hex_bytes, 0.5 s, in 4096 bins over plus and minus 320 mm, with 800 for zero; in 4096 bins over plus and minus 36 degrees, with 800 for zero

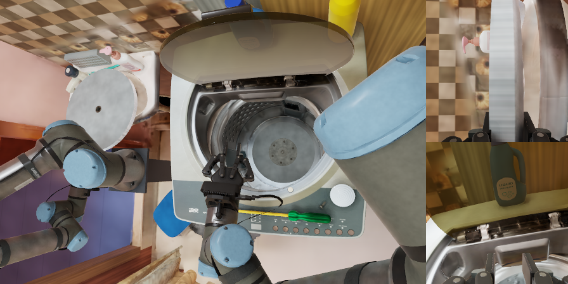R -220 723 73, 4 38 93, 98 16 -10, 32. L -915 921 121, 21 5 98, 1 100 -5, 31. Camera 856, -35 93 12, 93 36 0

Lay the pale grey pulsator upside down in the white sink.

800800800800800800A3B7FE81C801800800800FFE
